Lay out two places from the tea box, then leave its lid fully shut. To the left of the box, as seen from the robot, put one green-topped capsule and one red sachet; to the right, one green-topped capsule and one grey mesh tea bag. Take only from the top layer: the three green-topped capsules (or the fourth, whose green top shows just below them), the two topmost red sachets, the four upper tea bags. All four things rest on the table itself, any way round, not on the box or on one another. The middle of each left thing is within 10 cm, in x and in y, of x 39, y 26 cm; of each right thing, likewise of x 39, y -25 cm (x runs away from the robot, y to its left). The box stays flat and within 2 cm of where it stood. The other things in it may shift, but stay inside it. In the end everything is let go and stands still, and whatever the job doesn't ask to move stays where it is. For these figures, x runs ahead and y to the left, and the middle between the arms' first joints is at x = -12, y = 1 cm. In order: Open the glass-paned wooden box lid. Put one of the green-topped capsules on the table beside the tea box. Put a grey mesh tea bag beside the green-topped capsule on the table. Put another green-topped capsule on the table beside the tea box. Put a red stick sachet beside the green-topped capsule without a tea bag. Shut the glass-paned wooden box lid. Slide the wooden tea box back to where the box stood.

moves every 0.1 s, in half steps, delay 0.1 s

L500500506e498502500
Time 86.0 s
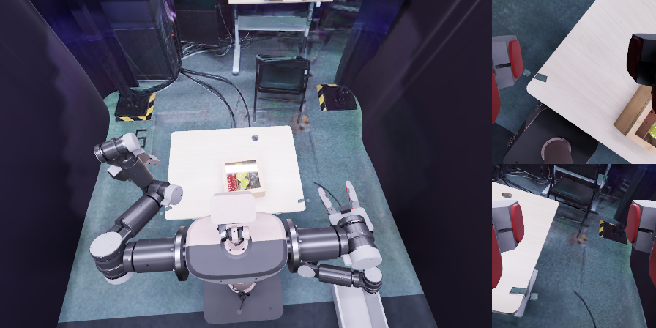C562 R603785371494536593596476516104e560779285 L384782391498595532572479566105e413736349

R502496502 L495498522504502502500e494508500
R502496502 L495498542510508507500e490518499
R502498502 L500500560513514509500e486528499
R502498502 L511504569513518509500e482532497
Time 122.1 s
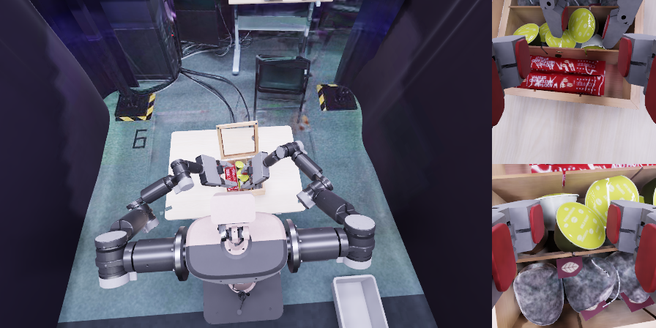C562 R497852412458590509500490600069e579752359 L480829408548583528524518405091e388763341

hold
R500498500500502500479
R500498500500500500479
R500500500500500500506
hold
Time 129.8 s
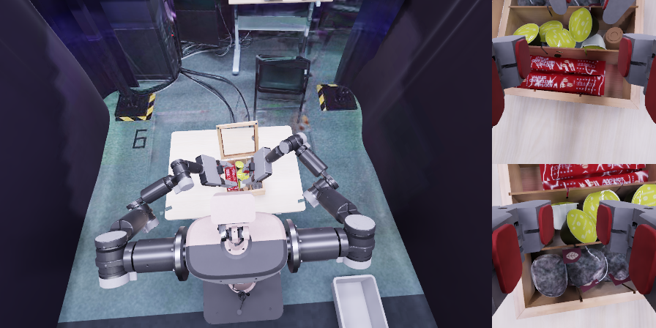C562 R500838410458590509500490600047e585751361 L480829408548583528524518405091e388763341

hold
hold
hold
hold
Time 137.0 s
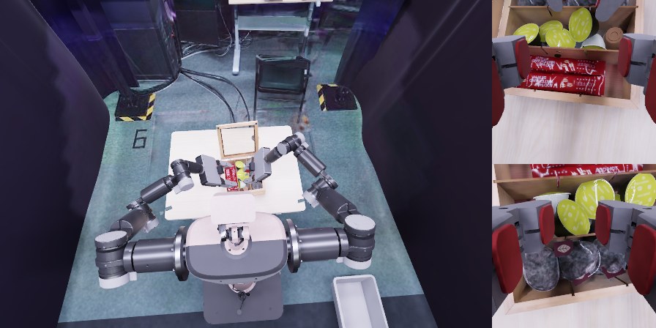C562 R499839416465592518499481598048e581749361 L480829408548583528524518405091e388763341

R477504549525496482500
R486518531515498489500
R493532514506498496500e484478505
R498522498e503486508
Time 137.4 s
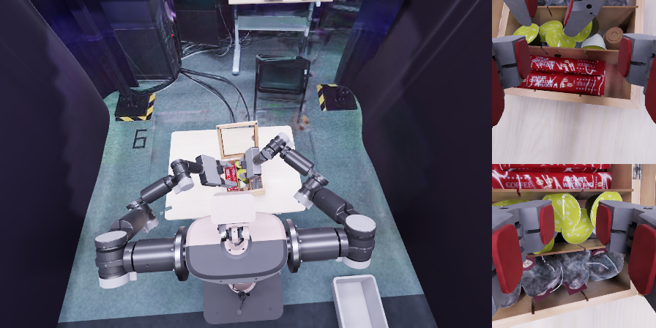C562 R494841422471592528495470595047e573745361 L480829408548583528524518405091e388763341

R511516493
R505508486
R501502482
R503502482
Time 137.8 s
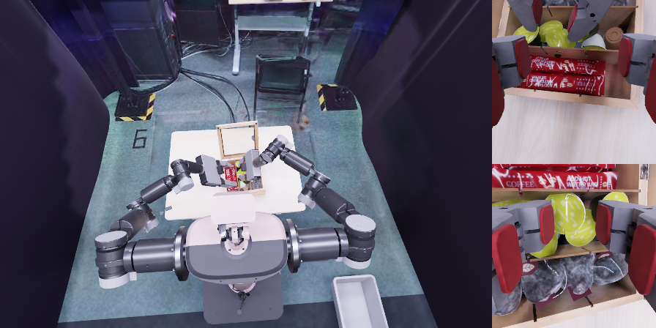C562 R494843420471591529495468595048e575745362 L480829408548583528524518405091e388763341

R503502482
R505502482
R503502482
R503504490
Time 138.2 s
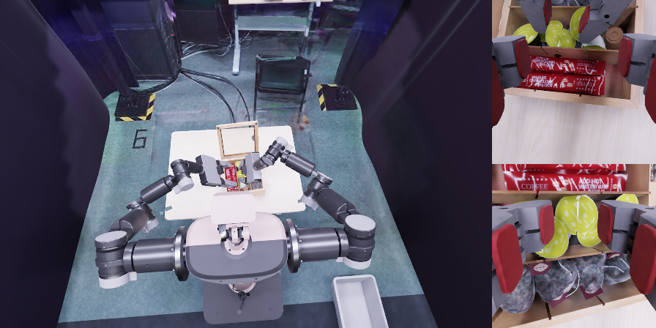C562 R494843417471591529495468595049e577747362 L480829408548583528524518405091e388763341

hold
hold
hold
R502500502500500500523
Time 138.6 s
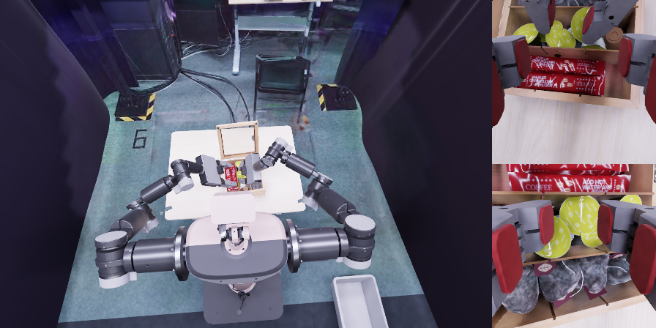C562 R494843416471591529495468595049e578747362 L480829408548583528524518405091e388763341

R502498504500500500523
R500498502500500500509
hold
R502484496498500500500
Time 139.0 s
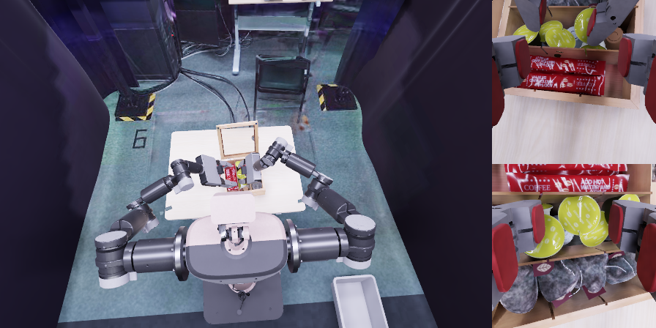C562 R494843416471591529495468595071e578747362 L480829408548583528524518405091e388763341

R503468492496500502500
R511480485483500513500
R517496479475502520500
R526506478470506524500
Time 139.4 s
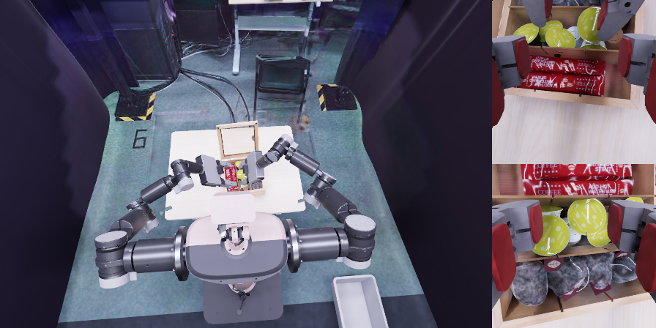C562 R496839413466592521496476597072e582747363 L480829408548583528524518405091e388763341

R522508473468506526500
R515506489481504515500
R506502500496502504500
hold
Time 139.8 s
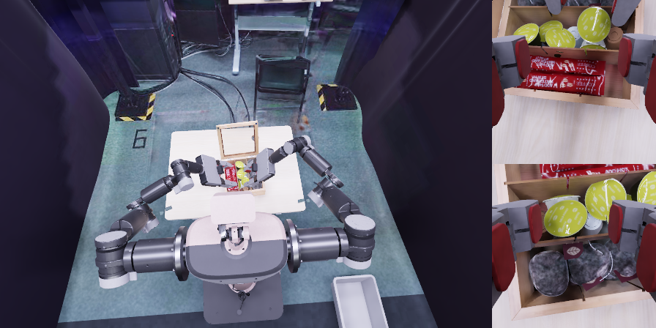C562 R502842410455589507501493600072e590750362 L480829408548583528524518405091e388763341

hold
hold
hold
hold
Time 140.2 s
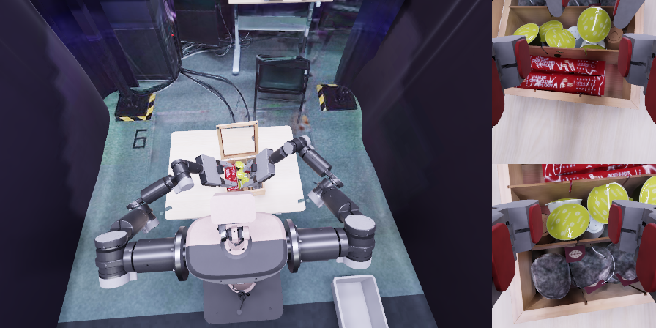C562 R501841410454589507501493600069e590750362 L480829408548583528524518405091e388763341

hold
hold
hold
hold
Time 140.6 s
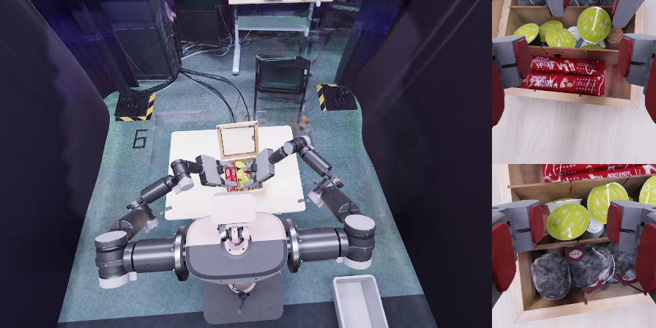C562 R501841410454589507501493600070e590750362 L480829408548583528524518405091e388763341

hold
hold
hold
hold
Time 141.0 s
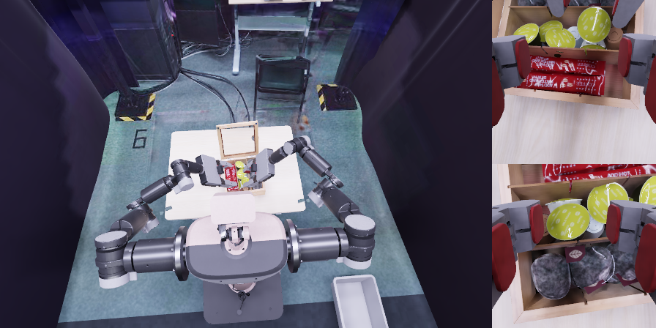C562 R501841410454589507501493600072e590750362 L480829408548583528524518405091e388763341

hold
hold
hold
hold
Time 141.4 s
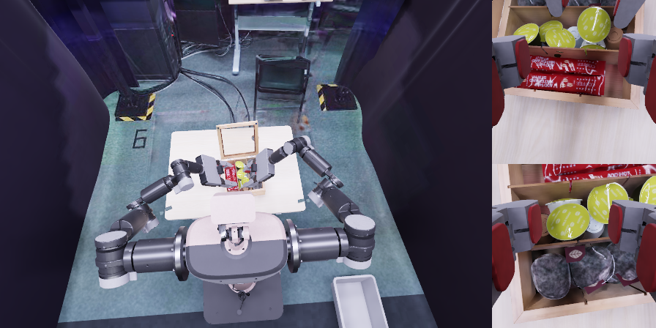C562 R501841410454589507501493600072e590750362 L480829408548583528524518405091e388763341

hold
hold
hold
hold
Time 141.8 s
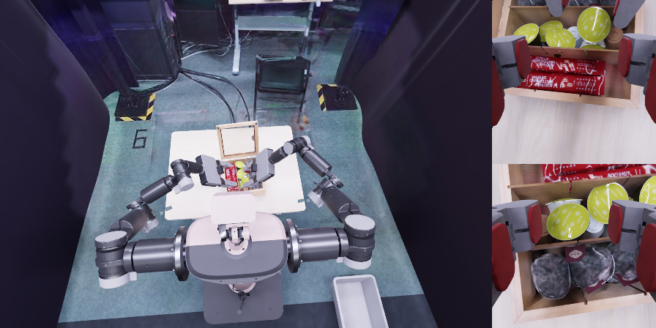C562 R501841410454589507501493600071e590750362 L480829408548583528524518405091e388763341

hold
hold
hold
hold
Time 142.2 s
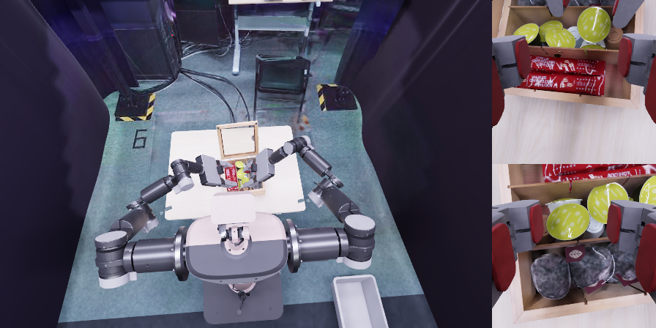C562 R501841410454589507501493600070e590750362 L480829408548583528524518405091e388763341

hold
hold
hold
hold
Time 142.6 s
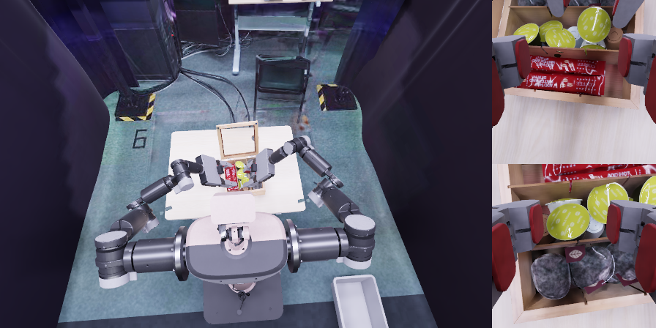C562 R501841410454589507501493600071e590750362 L480829408548583528524518405091e388763341

hold
hold
hold
hold
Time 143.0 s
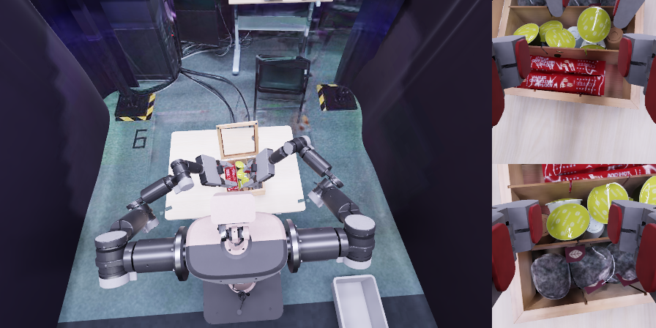C562 R501841410454589507501493600072e590750362 L480829408548583528524518405091e388763341

hold
hold
hold
hold
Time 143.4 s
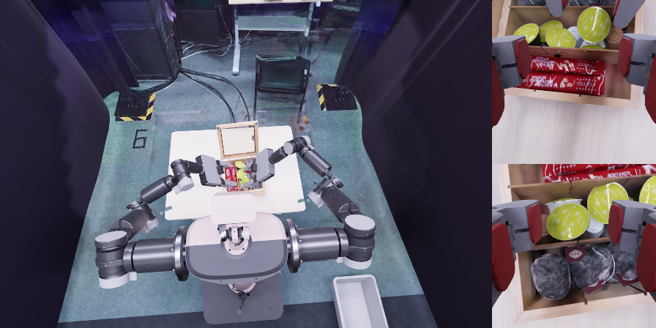C562 R501841410454589507501493600072e590750362 L480829408548583528524518405091e388763341

hold
hold
hold
hold
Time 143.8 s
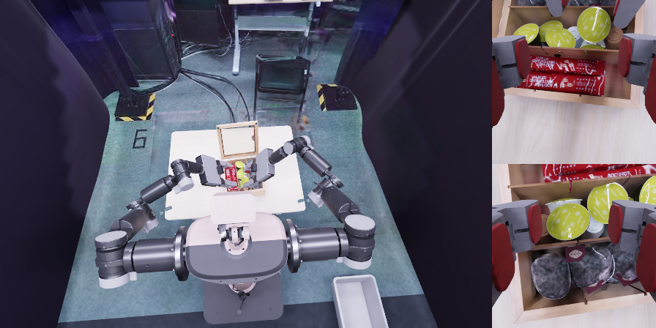C562 R501841410454589507501493600071e590750362 L480829408548583528524518405091e388763341

hold
hold
hold
hold
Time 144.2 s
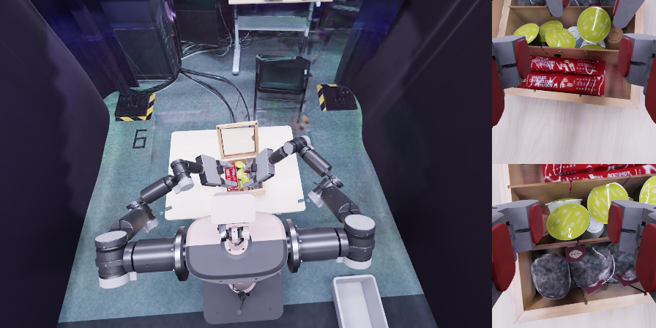C562 R501841410454589507501493600070e590750362 L480829408548583528524518405091e388763341

hold
hold
hold
hold
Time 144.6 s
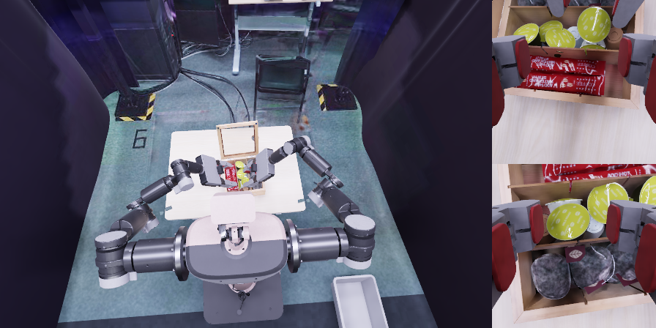C562 R501841410454589507501493600070e590750362 L480829408548583528524518405091e388763341

hold
hold
hold
hold
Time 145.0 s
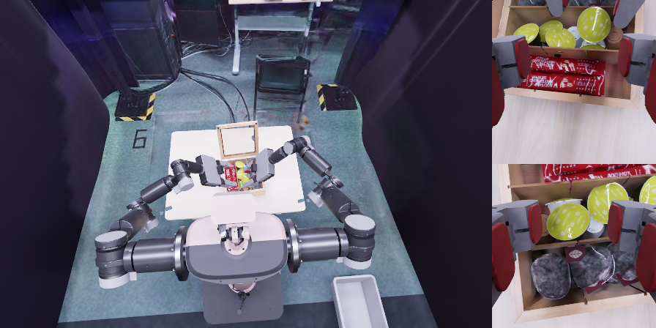C562 R501841410454589507501493600072e590750362 L480829408548583528524518405091e388763341

hold
hold
hold
hold
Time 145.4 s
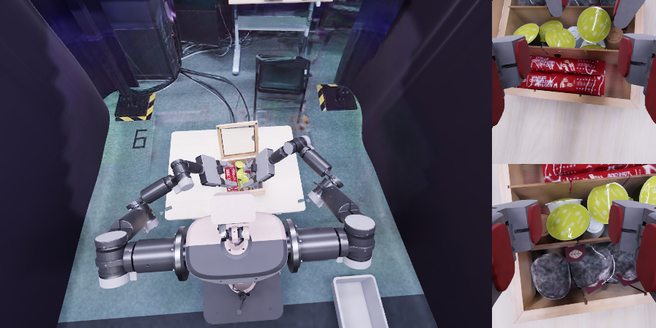C562 R501841410454589507501493600071e590750362 L480829408548583528524518405091e388763341

hold
hold
hold
hold
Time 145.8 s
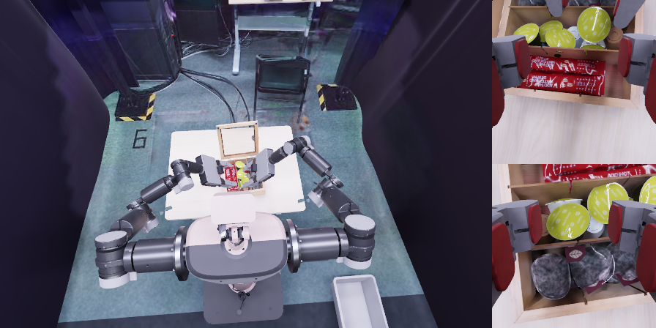C562 R501841410454589507501493600070e590750362 L480829408548583528524518405091e388763341

hold
hold
hold
hold
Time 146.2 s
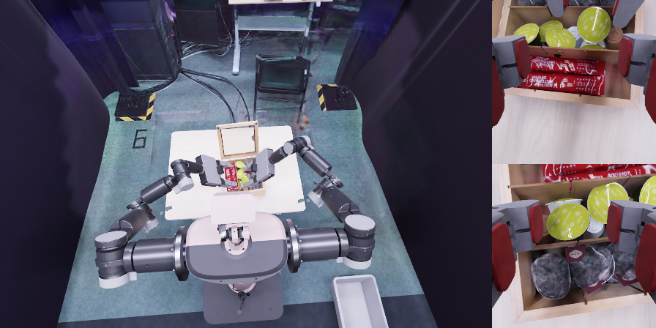C562 R501841410454589507501493600069e590750362 L480829408548583528524518405091e388763341

hold
hold
hold
hold
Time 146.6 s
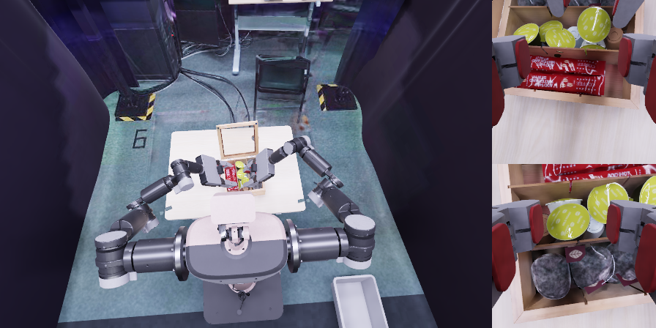C562 R501841410454589507501493600070e590750362 L480829408548583528524518405091e388763341

hold
hold
hold
R494508498509496489500
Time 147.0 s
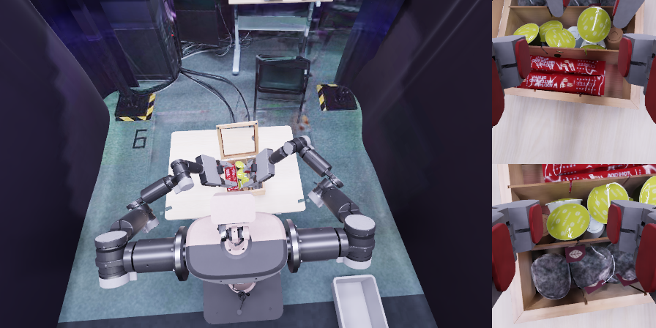C562 R501841410454589507501493600071e589750362 L480829408548583528524518405091e388763341

R486518493518490475500
R484520493515490479500
R486520495511492489500
R490520497504496496500
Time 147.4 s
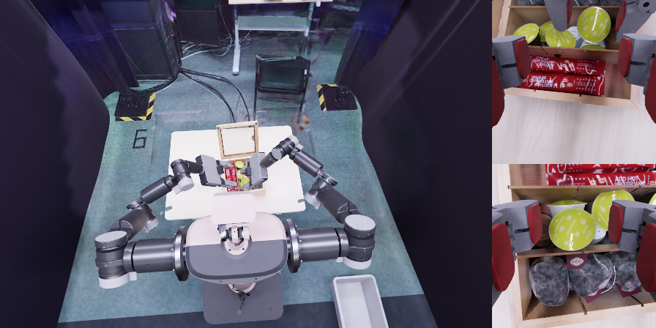C562 R498845408465593513494484598072e583748362 L480829408548583528524518405091e388763341

R496522500
R498514500
hold
hold
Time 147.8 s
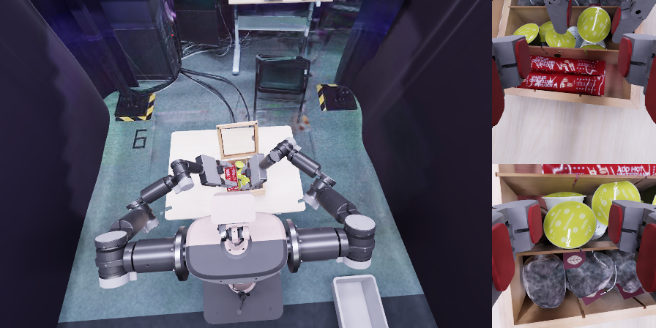C562 R498848409467593514493483598071e581749362 L480829408548583528524518405091e388763341

hold
hold
hold
hold
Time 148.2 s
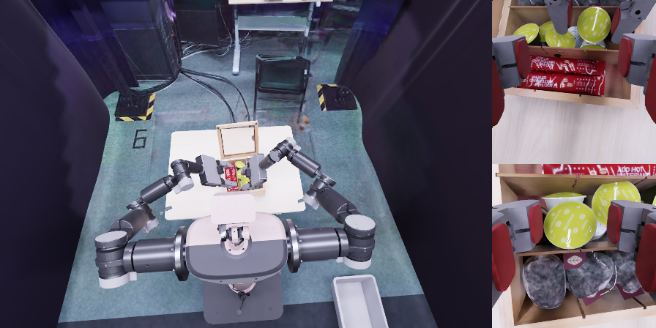C562 R498848409467593514493483598069e581749362 L480829408548583528524518405091e388763341

hold
hold
hold
hold
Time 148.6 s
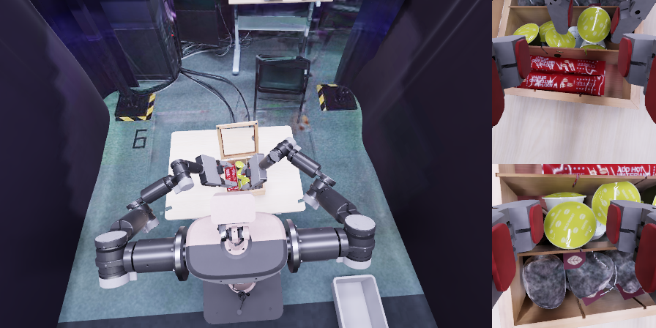C562 R498848409467593514493483598072e581749362 L480829408548583528524518405091e388763341

hold
hold
hold
hold
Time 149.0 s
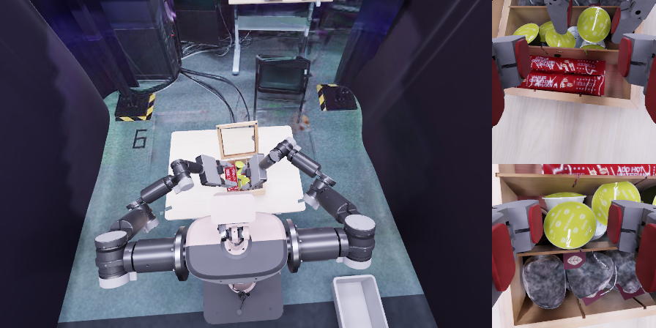C562 R498848409467593514493483598072e581749362 L480829408548583528524518405091e388763341

hold
hold
hold
R500500500502500500495
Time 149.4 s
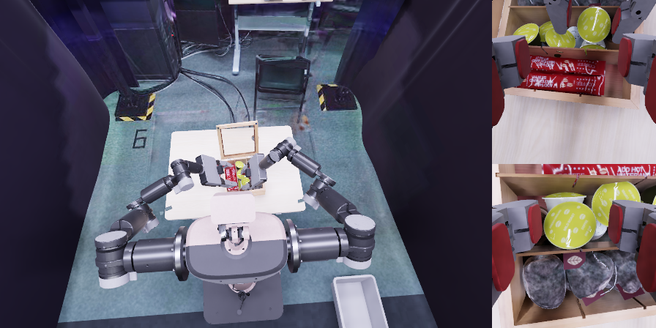C562 R498848409467593514493483598072e581749362 L480829408548583528524518405091e388763341

hold
hold
hold
hold
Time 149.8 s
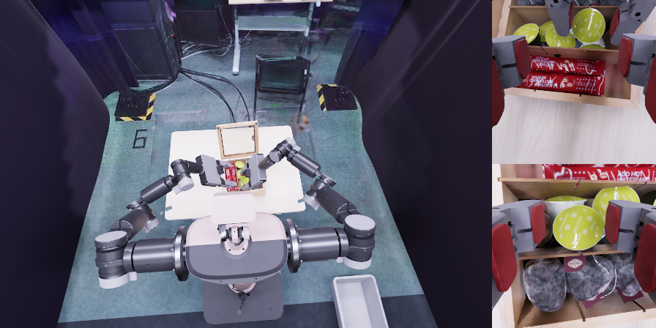C562 R497848409466593515493482598065e581749362 L480829408548583528524518405091e388763341

hold
hold
hold
hold
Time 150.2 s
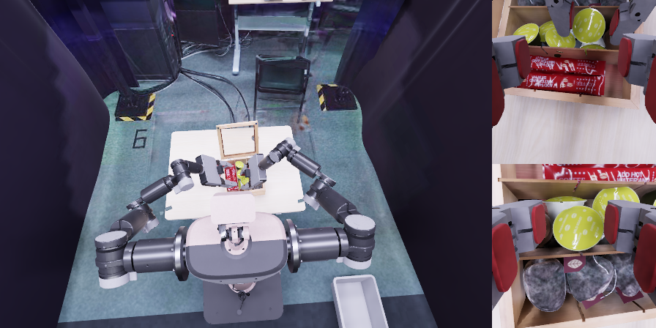C562 R497848409466593515493482598066e581749362 L480829408548583528524518405091e388763341

hold
hold
hold
hold
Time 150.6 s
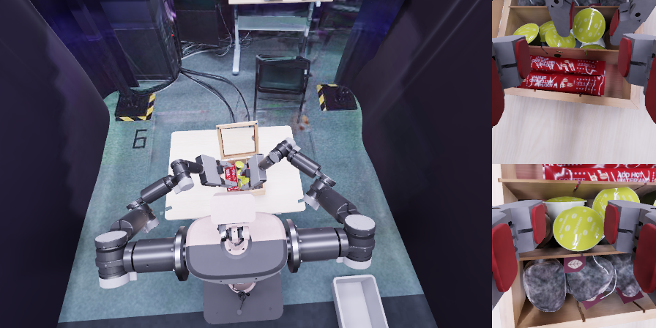C562 R497848409466593515493482598068e581749362 L480829408548583528524518405091e388763341

hold
hold
hold
hold
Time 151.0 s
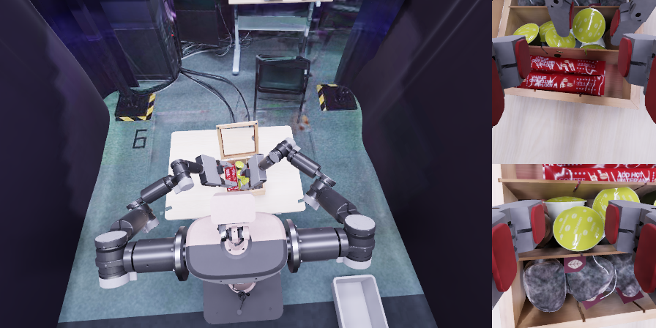C562 R497848409466593515493482598067e581749362 L480829408548583528524518405091e388763341

hold
hold
hold
hold
